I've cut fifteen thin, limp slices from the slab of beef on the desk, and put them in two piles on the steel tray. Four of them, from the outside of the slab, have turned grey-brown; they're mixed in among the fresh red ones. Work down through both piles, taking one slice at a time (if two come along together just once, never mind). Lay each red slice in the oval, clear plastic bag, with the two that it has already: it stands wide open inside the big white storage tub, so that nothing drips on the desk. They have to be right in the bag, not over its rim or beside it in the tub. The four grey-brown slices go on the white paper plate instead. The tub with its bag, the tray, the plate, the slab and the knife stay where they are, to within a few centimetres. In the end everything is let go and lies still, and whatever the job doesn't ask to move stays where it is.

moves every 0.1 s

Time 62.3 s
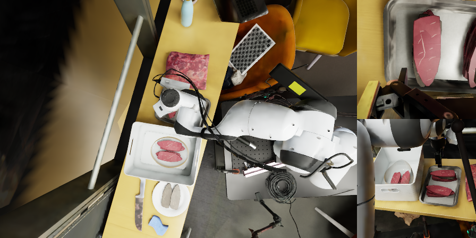C588 R492761276501600503597500476089e593641240

R490564507496497501500
R491553502497497501500
R492538500497498501500
R494528500497498501500
R495517500498498501500
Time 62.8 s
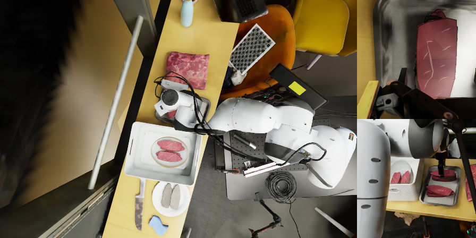C588 R491782278501600502597500476089e586653245

R495511500498498501500
R496506500498498501500
R497503499498498501500
R498502499498498501500
R498502499498498501500
R499502499498498500500
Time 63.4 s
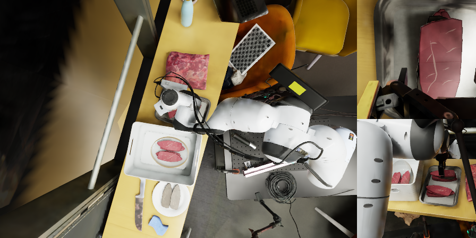C588 R490784278500600502597500476089e585654245

R499502499498498500500
R499502499
R500502499
R500501498
R500500498
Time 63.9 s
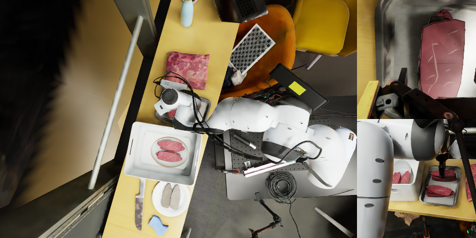C588 R490784278500600501598500478089e585655245

R500500498
R500499498
R501499498
R501499498
R501500497499499500460
